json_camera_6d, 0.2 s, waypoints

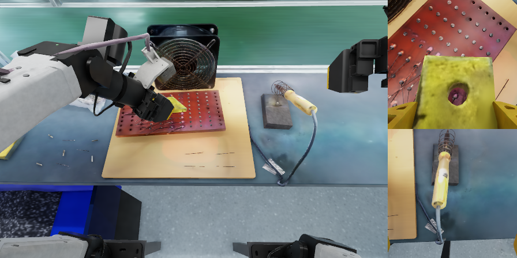R 285 -79 315, 5 0 100, 100 3 -5, 94. L -82 -64 493, 51 13 85, 67 56 -49, 54. Camera 553, -1 -48 -88
{"right": {"position": [0.285, -0.079, 0.315], "rotation": [0.029, -1.000, -0.004, 0.999, 0.029, -0.045], "gripper": 0.094}, "left": {"position": [-0.082, -0.064, 0.493], "rotation": [0.538, -0.820, -0.196, 0.670, 0.557, -0.490], "gripper": 0.054}}

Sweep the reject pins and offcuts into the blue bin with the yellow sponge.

{"right": {"position": [0.285, -0.079, 0.315], "rotation": [0.029, -1.000, -0.004, 0.999, 0.029, -0.045], "gripper": 0.094}, "left": {"position": [-0.169, -0.074, 0.478], "rotation": [0.451, -0.886, -0.108, 0.807, 0.456, -0.375], "gripper": 0.013}}
